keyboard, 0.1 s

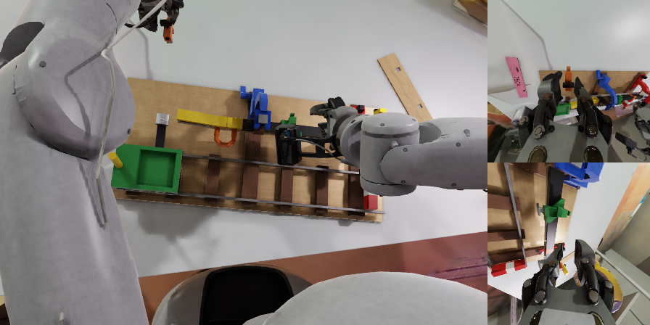R 252 707 268, -8 85 51, -19 -52 83, 22. L -58 691 450, 17 97 15, 98 -18 3, 21. Camera 868, 13 96 24, 99 -14 0

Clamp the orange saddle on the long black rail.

R> d7 r1 w1 i4 q1 l2 L> d26 r1 s3 k1 e1 l1 x21
